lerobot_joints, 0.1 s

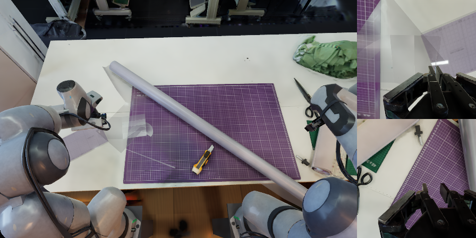R joints -29 -17 -8 -140 2 125 -67, 361 -561 245, 5 3 -100, -50 87 0, 31. L joints 58 11 -40 -138 12 145 0, 472 440 87, -1 -1 -100, -14 99 -1, 9. Camera 8 32 1056, 45 -1 -89, -3 -100 0
{"right_j1.pos": -28.6, "right_j2.pos": -17.1, "right_j3.pos": -7.9, "right_j4.pos": -140.5, "right_j5.pos": 1.6, "right_j6.pos": 125.0, "right_j7.pos": -67.3, "right_grip.pos": 35, "left_j1.pos": 57.8, "left_j2.pos": 11.1, "left_j3.pos": -40.1, "left_j4.pos": -137.8, "left_j5.pos": 11.6, "left_j6.pos": 145.4, "left_j7.pos": 0.2, "left_grip.pos": 10}

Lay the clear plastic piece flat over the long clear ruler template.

{"right_j1.pos": -29.3, "right_j2.pos": -14.2, "right_j3.pos": -11.1, "right_j4.pos": -148.7, "right_j5.pos": -3.2, "right_j6.pos": 135.0, "right_j7.pos": -81.1, "right_grip.pos": 30, "left_j1.pos": 62.1, "left_j2.pos": 6.7, "left_j3.pos": -36.8, "left_j4.pos": -140.9, "left_j5.pos": 7.0, "left_j6.pos": 146.6, "left_j7.pos": -5.1, "left_grip.pos": 0}
